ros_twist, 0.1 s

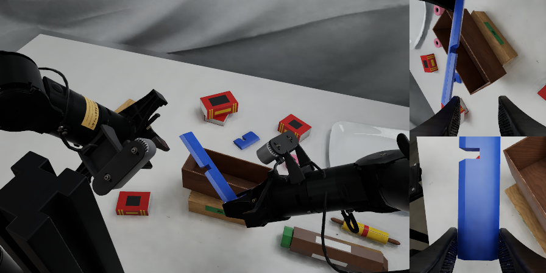R 211 -36 146, 0 79 -61, 85 -32 -42, 35. L 208 103 218, 47 -39 -79, -57 55 -61, 32. Camera -100 -86 616, 66 23 -72, 32 -95 0

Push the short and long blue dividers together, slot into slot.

right_twist: {linear: {x: -0.057, y: 0.080, z: -0.011}, angular: {x: 0.23, y: 0.20, z: 0.19}}
right_gripper: {position: 0.024}
left_twist: {linear: {x: -0.040, y: 0.046, z: 0.005}, angular: {x: 0.04, y: -0.42, z: -0.28}}
left_gripper: {position: 0.032}
